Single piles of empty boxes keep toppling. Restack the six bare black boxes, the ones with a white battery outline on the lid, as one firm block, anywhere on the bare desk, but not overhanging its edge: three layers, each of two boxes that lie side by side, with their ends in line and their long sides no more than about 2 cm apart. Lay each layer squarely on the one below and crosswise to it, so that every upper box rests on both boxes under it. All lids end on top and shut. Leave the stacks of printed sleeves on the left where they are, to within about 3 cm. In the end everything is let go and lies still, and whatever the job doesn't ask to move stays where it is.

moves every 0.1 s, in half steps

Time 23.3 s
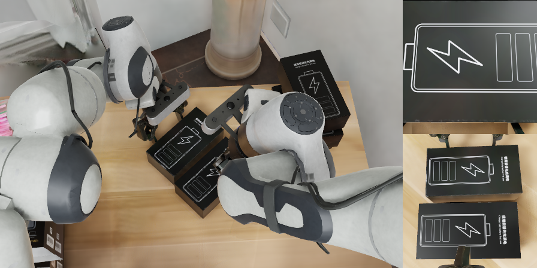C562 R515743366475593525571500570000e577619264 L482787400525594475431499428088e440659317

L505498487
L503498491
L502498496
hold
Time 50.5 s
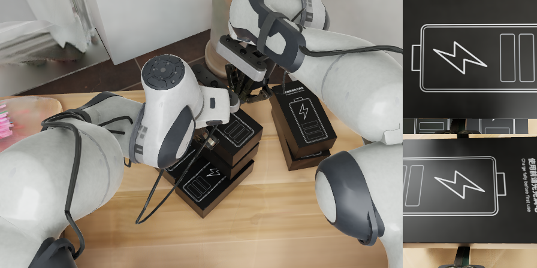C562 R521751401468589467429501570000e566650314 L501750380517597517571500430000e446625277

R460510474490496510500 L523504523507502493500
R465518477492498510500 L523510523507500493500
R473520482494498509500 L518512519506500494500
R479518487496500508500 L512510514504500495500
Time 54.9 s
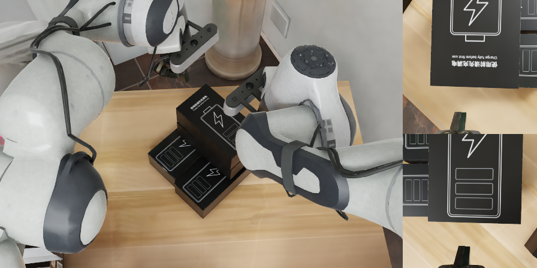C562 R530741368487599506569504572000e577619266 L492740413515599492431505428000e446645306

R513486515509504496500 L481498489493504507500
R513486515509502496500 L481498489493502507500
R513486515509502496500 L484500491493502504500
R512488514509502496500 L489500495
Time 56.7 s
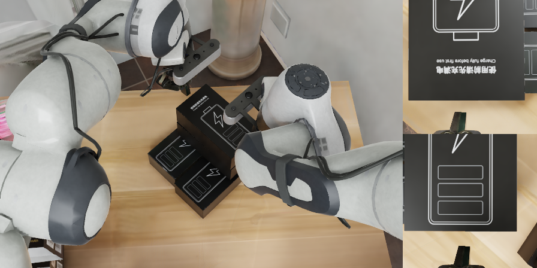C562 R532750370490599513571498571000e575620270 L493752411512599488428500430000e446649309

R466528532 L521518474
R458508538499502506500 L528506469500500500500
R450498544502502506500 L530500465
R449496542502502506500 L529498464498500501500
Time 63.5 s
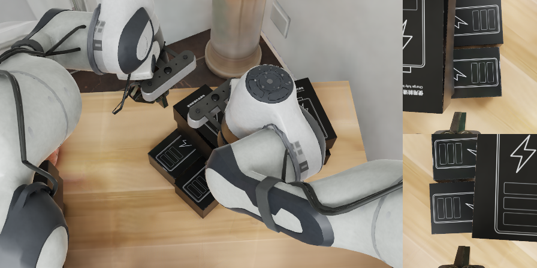C562 R515737361489599512574500568000e577618261 L482735394514599490426504433000e440631290

R556502518499508498500 L536526592496504505500
R549502515497506499500 L527522586496504508500
R536502507 L516516566497502507500
R531502506499504498500 L511512560497502507500
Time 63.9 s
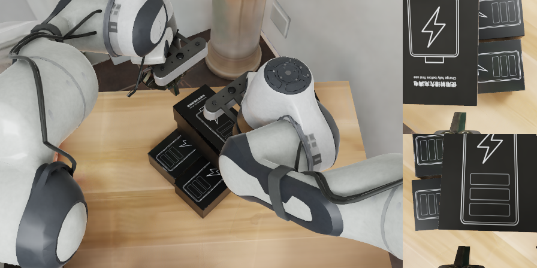C562 R522737365489599512575500566000e578618261 L487737403514598489424503435000e442638299

R525504505 L508510550497500507500
R524504503 L505510547498500508500
R524506503499504498500 L503512544498500508500
R522506504 L502512539498500508500
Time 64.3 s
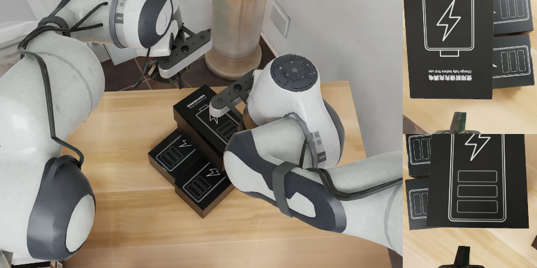C562 R524737366489599512576500565000e578618262 L489737407513598489423503436000e443641303

R521508503 L500516536497500507500
R519512504 L499518537497498507500
R518514502 L497520536497498507500
R516514502 L495518532497498507500
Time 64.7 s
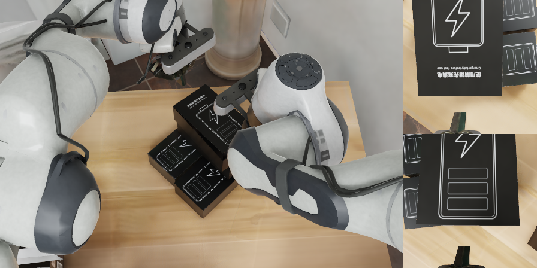C562 R526738367490599512577500564000e578618262 L491738410513598488422503437000e444644305

R512512499 L494516526498498508500
R509508499 L491512523500498507500
R507506500 L491510518500498507500
R506506498 L488510518499498506500
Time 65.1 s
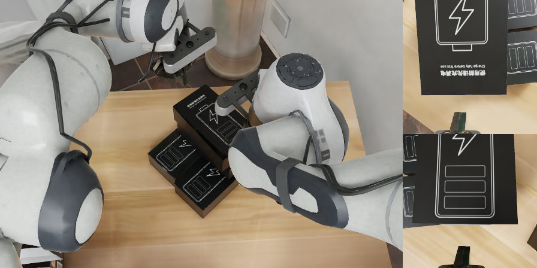C562 R527738367490599512577500564000e578618262 L491739410513599488422503437000e445645306

R506506498 L488510518499496506500
R506506498 L492508517
R504506499 L496506515
R502504499 L497502509
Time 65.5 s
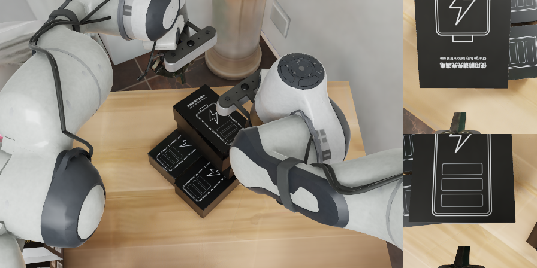C562 R528739367490599511577500564000e578618263 L490740412510599488423500436000e445647308

L498498504
hold
L501496497
L502498496
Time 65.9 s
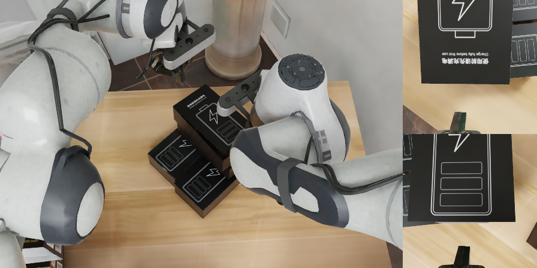C562 R528739367490599512577500564000e578618263 L490740413511599488423501436000e444648309

L501498494
L499498496
L499500496
L498500497
L498500497
L498500497
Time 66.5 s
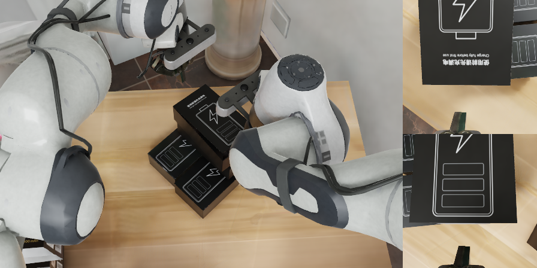C562 R527739367490599512577500564000e578618263 L490740413511599488423501436000e444648309

L498500497
L498500497
R501484502 L498500497
R499468503 L498500497
R490456514 L498500497
R481444525 L498500497
R466456540 L498498497
R457472551
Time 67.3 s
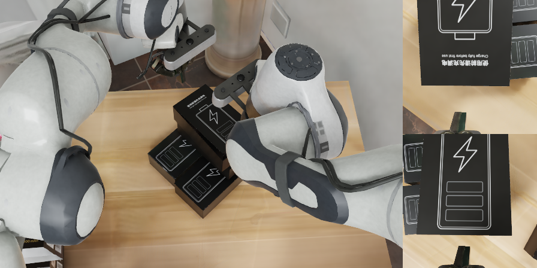C562 R524734370489598514576500565000e577619263 L490740413511599488423501436000e444648309

R457506551
R462538547495504496500
R473562535493506497500
R480568528495506496500
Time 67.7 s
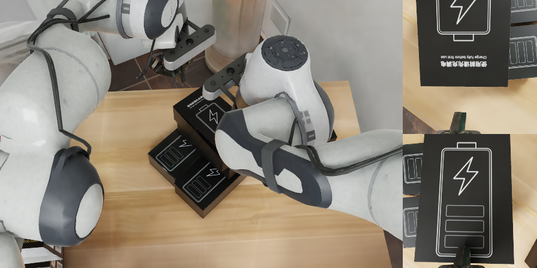C562 R521738375490599513576500565000e574620269 L490740412511599488423501436000e444647308

R485562520496504498500
R486552515
R486532512
R488516511
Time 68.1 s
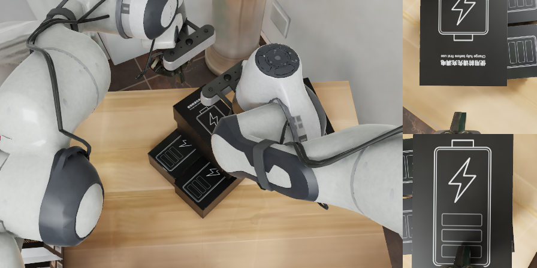C562 R520744376490599512576500565000e572621274 L489740412511599488423500436000e444647308

R488516508
R488516508
R492496503501504502500
R496476501
R508472483503504505500
R519468470503504505500
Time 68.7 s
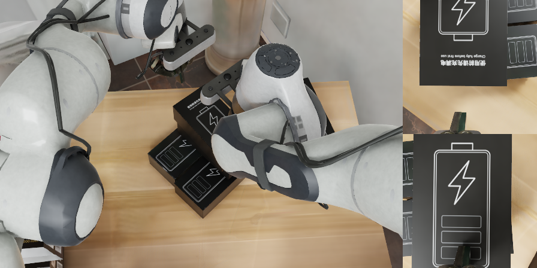C562 R520743376490599513576499565000e572621273 L489740412511599488423500436000e444647308

R526468460504504507500
R532470454504504507500
R529474461504504507500
R526478463503504505500
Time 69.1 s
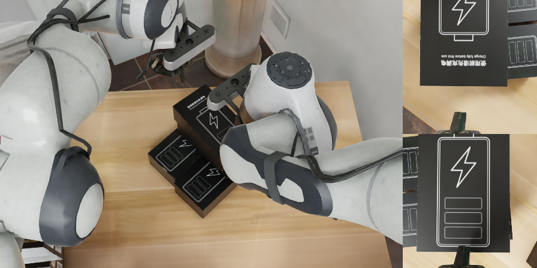C562 R523741372489598516577499564000e575620268 L490740412511599488423501436000e444647308

R523484470502502506500
R520486472
R519488475
R519488475502502506500
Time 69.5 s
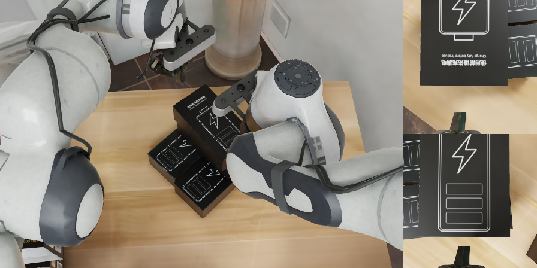C562 R525741369488598516577498564000e577619264 L490740413511599488423501436000e444647308

R519488475502502506500
R515488480502502506500
R512486482
R508486487
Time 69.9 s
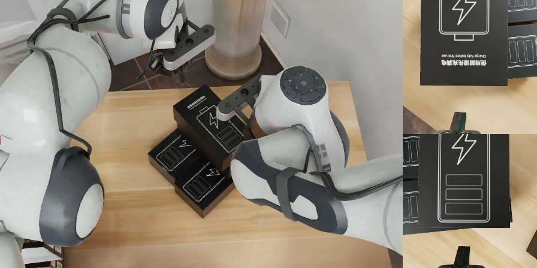C562 R527741368488598517577498564000e578618263 L490740413511599488423501436000e444647308

R506486491
R506486491
R506486494
R506488494
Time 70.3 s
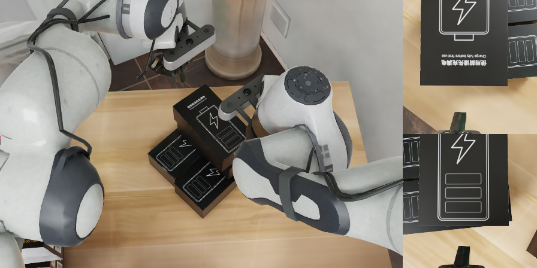C562 R527740367487598517577499564000e579618262 L490740413511599488423501436000e444647308

R503490493
R500494493
R497498492
R497502495
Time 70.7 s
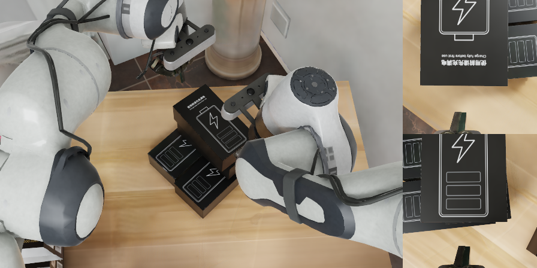C562 R528739366486597518577500563000e579618260 L490740413511599488423501436000e444647308

R497504499
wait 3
R496520508 L504518499
R492538513 L507536500500502500500
R488562518 L511560495
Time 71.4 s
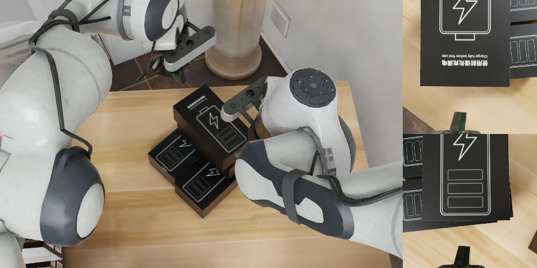C562 R528740366486597517577500563000e579618261 L490742413511599488423501436000e445648309

R485580525 L512576489
R484582526 L509572489
R485576525 L507560488
R478550532 L510534483
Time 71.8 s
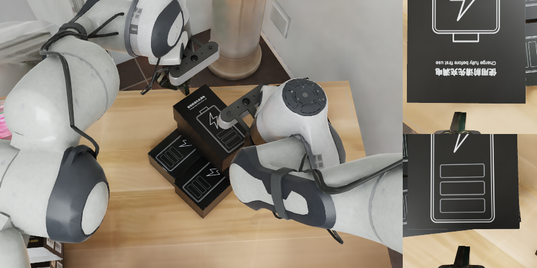C562 R527750367486598516578501563000e575619267 L492752411511599488423501436000e446650310

R472526541504498502500 L518514476
R465506548507498503500 L523502470498502501500
R458496552508498504500 L529496464
R460492551508500504500 L529492461496502501500
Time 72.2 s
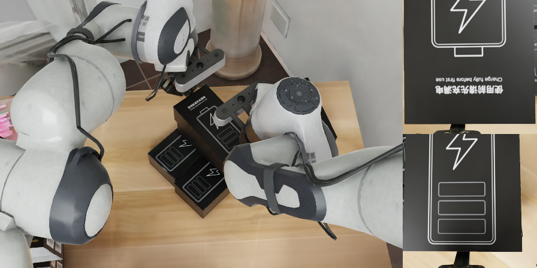C562 R524751370485597518577500563000e574620271 L495755410510599488422501438000e447650310

R460492549507500503500 L527488458
R464478544508500502500 L525474452491500501500
R466462540507500500500 L523460448491500501500
R455446526507500500500 L511446434492498498500
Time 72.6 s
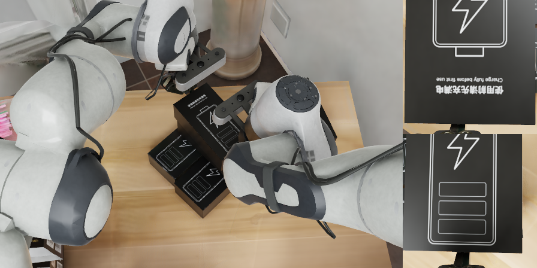C562 R524750370485597517577501564000e574620270 L495753410510599489422501438000e446649309

R446430513509498499500 L499438421492494496500
R433432494509496499500 L480446400491492497500
R424438481509494499500 L466456383489492495500
R424448474509492499500 L463468378491492494500
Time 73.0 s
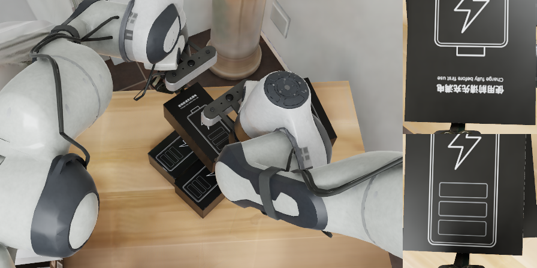C562 R518744365485598515575501566000e575619266 L488746405509599490424501436000e443641303

R425460471511492498500 L464480372491490494500
R425470468511492498500 L465488369492490491500
R428476469510492500500 L471490372492492491500
R433504483510494500500 L480516385492494491500
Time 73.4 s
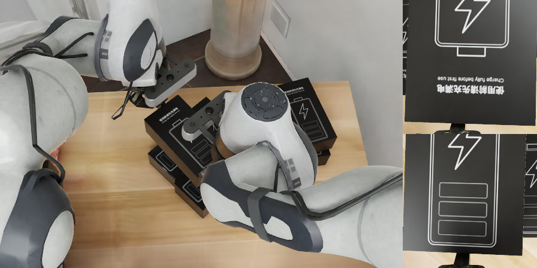C562 R510743357486598513572501570000e575619263 L478745395510599490427501431000e439633294

R436532498511496502500 L492540399490496492500
R445538511511498502500 L506546416490498492500
R451558524512500504500 L517564433491498494500
R456566532512500504500 L526568446493500493500
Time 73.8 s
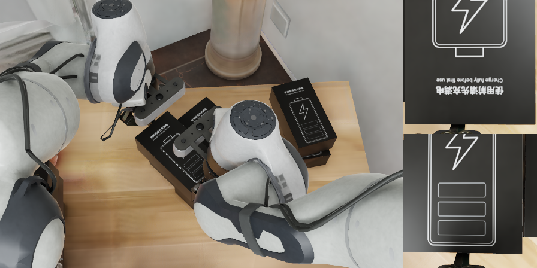C562 R507749352486598512570501571000e573619264 L473752388510599490429500429000e438631291

R460556537512500504500 L531560453493502493500
R459554540512500504500 L534558458491502494500
R460546541512500504500 L534554460491504494500
R459532542512500504500 L535542462491504494500
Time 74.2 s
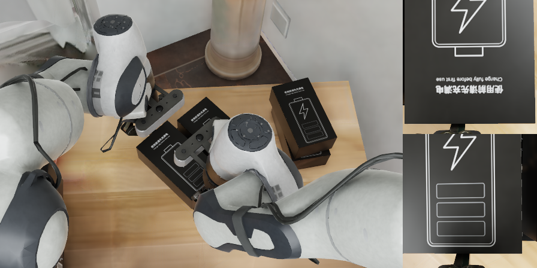C562 R507759351487598512570501571000e569621270 L473761387510599491430501429000e438633294

R459526542512500504500 L535534462491504494500
R459520542513500505500 L535530462492504496500
R465512538512500504500 L531518467492504496500
R470504535512500504500 L526510470492504496500
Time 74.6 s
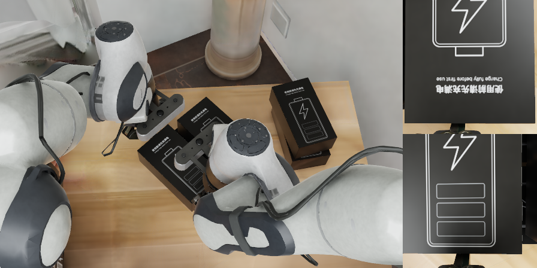C562 R507763351487598511570501571000e568622273 L473765387511599490430500429000e438634296

R475500531509500503500 L523502473493502497500
R479498529509500503500 L518498476495502496500
R484498526509500503500 L514498481495502496500
R489500522507500503500 L510496483
R487500521507500503500 L512496482
R487500521507500503500 L512496482
R487500521507500503500 L512496482
R487500521507500503500 L512496482
R487500521507500503500 L512496482
R487500521507500503500 L512496482
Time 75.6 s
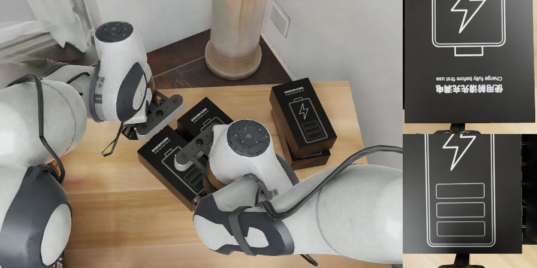C562 R507763352487598511570501571000e568622273 L473765387511599490430500429000e438634296

R487500521507500503500 L512496482
R487500521507500503500 L513496484
R489498519506500501500 L515496483
R488496518 L516496484
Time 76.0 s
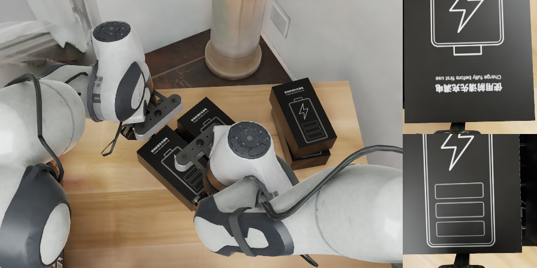C562 R507764352486598512570501571000e567622274 L472765387511599490430501429000e438634296

R488496518 L516496484
R488494518 L516496484
R488494518 L516496484
R487492535507504500500 L533502488493506500500
R486488551509508499500 L550508492491512501500
R489490556510510500500 L555514499491512501500
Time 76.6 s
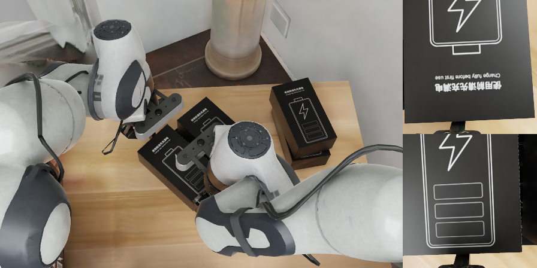C562 R508764353487598513571500570000e567622274 L473764388511599489428501430000e438635296

R487494559508510502500 L559524501491512501500
R484498554509508503500 L549536501494510502500
R478504549509506503500 L538542499496508501500
R479506541507506503500 L523538499497506502500
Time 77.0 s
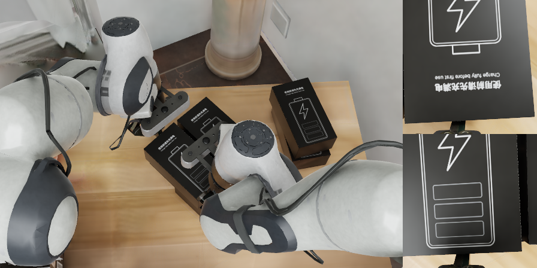C562 R510766354488598513573499568000e567623275 L476767390512599488427500432000e439637300

R482506531506504501500 L516532502
R501510509 L493516519499502503500
R520518487502502499500 L473504535502502503500
R536526468498502497500 L457494551505500504500
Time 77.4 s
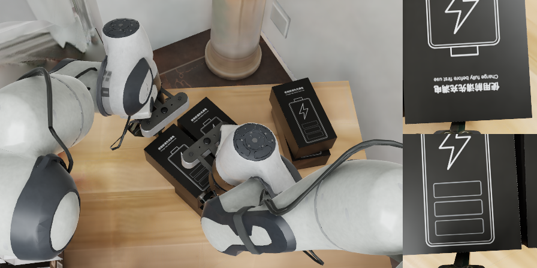C562 R511767355487598515573499568000e567623276 L476769391512598487426500432000e439639301

R538520460495502496500 L459488550505500504500
R534508460495502496500 L461488546505498504500
R526480470496500498500 L473476535
R520454477497498499500 L482462527504496502500
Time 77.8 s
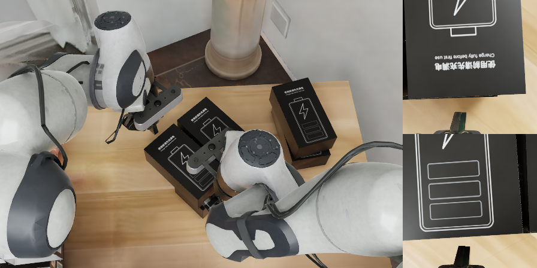C562 R513768353488598515574499567000e568623275 L473766393512598488427501432000e438638301

R534426494498492501500 L500440522502492503500
R550408502496484501500 L511420517501484502500
R569414516497478499500 L529422514500476500500
R578428527498474501500 L541434514500472500500
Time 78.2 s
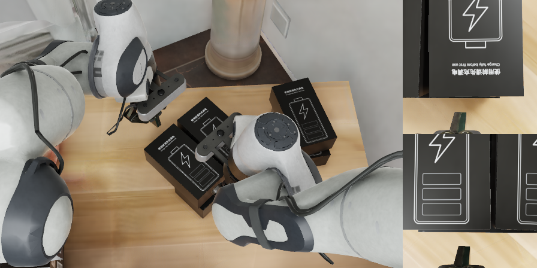C562 R518757357485598516568498573000e572620269 L476757394514598487431500428000e438636298

R579446531497474502500 L545452513500470500500
R577468535497472502500 L548474514499468498500
R575484539495470503500 L552488516499464498500
R569492541495468503500 L550494517499464498500
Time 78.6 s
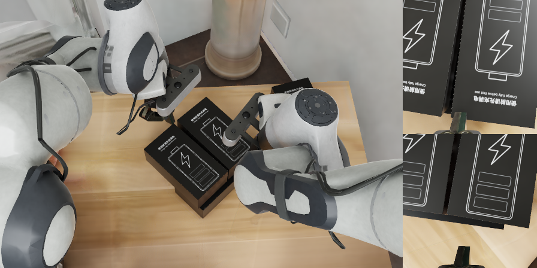C562 R530751366482597517558497582000e576619267 L485753392517598487441500419000e440635296

R568498543492468503500 L552496520499464498500
R567504546492466503500 L556498525501462497500
R564510548492468503500 L556500530503462498500
R563514554493466504500 L560502535503462498500
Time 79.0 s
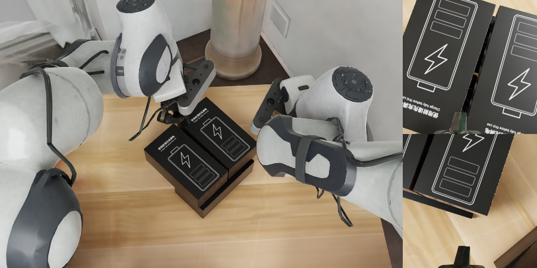C562 R542750374478597515544496590000e578620270 L494752391521597488455498411000e442635296

R561516555492466506500 L562506535503460498500
R560514553492466506500 L563508537502460496500
R560514556492466506500 L569510538504460495500
R559512559492464506500 L573510540504460495500
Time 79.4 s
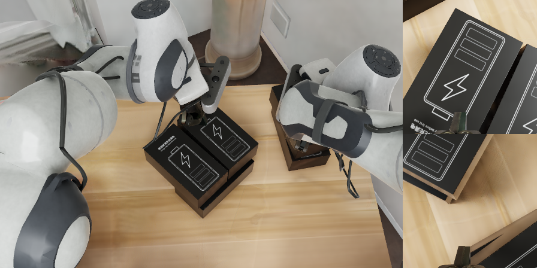C562 R553751383475596511528496596000e578622278 L504752391525596490471498404000e445636296

R555512557493464507500 L571508541504460495500
R554512558491464508500 L577508542504460495500
R555514560491462508500 L580508543504458495500
R550512556491466508500 L575508543504460495500
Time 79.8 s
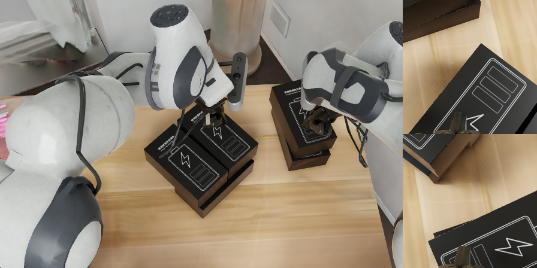C562 R563751392472596507511496599000e579626286 L516752391529596495488498401000e448637297

R549514558491464508500 L581510544504460495500
R550514560491462508500 L586510545506458494500
R544512555491466508500 L579510546507462496500
R543512553491468508500 L577512547507462496500
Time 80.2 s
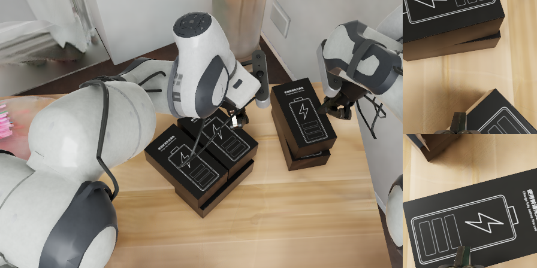C562 R572752401470595501494497600000e581631296 L528753392532595500505498400000e452639298

R539512546491470508500 L570510547507466496500
R533512538491472508500 L560510549505468497500
R520510525490478507500 L539508546506476498500
R515510519490482507500 L530508548506478498500
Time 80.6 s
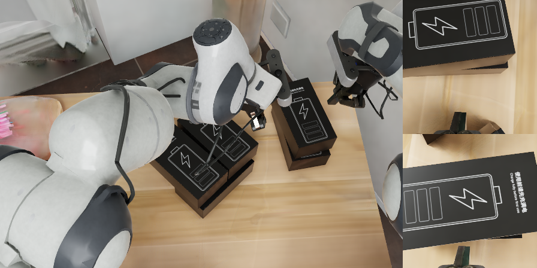C562 R578753407468595497482497598000e583636303 L537753393534594503517497401000e456641298

R509508513492484506500 L525508548506480498500
R510506510492484506500 L524508546507480500500
R507504507492486506500 L525508544507482500500
R507504503491486504500 L522508543507484500500
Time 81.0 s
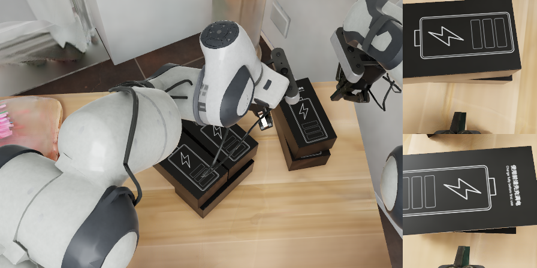C562 R581754410467594495477497597000e584640307 L541754394534594505523497403000e458643299

R506506501491488504500 L519510543507486500500
R506508501492488503500 L517510544507486500500
R506510501492488503500 L517512544507486500500
R506508498492490503500 L514510542507486500500
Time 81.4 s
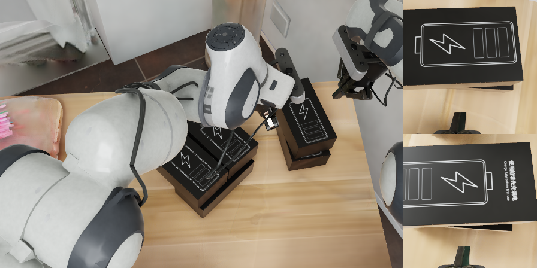C562 R582754412467594494474496596000e585642309 L544755394535594506526497404000e459644299

R503506493489492502500 L511508541508490502500
R499504491489492502500 L505506540508492502500
R498502489491494501500 L501504540508492502500
R497502488491494501500 L500504539508492502500
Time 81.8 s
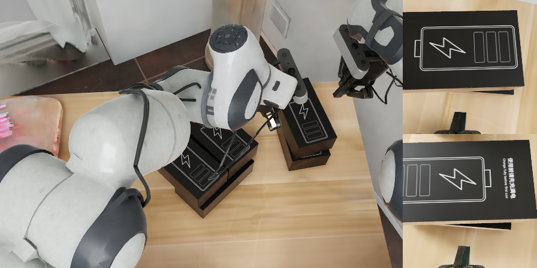C562 R582755413466594493473497596000e585643310 L545755395535593507527497404000e460645300

R498502487491494501500 L500504539508492502500
R499502488493494500500 L500506532507494503500
R503504493494496499500 L500506522
R502504496 L499504513
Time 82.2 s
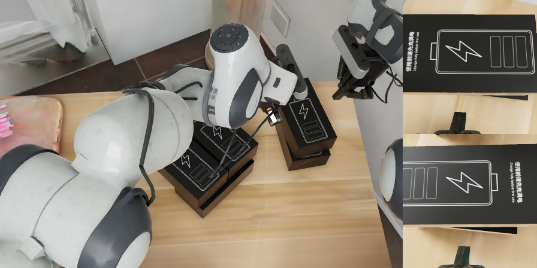C562 R582755411466593489470500595000e586644311 L545756399534593511530500405000e461646300

L499500506
hold
L496498498
L496498498
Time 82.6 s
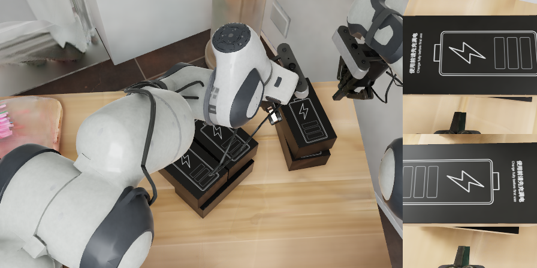C562 R582755411466593489470501595000e586644312 L545756400534593511530501405000e462647301

L497498495
L497498495
L497498495
L497498495
L497498495
L497498495
R494514502501502502500 L503516501
R491532504 L507532507501502497500
R485556503 L513556508
R481578501 L518576509
R484578501 L521576510
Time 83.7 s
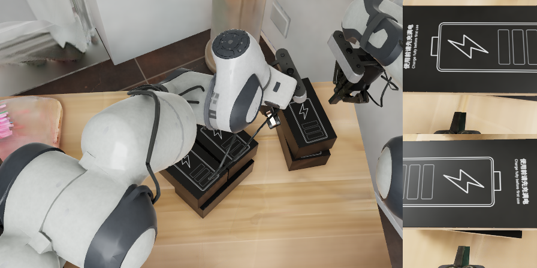C562 R581761411466593488469502595000e586646313 L545762400533594511531500405000e463649303

R486570500 L524566510
R477546498 L536540514
R468524495505502504500 L548518518502504496500
R458510492503502505500 L556500518504504495500
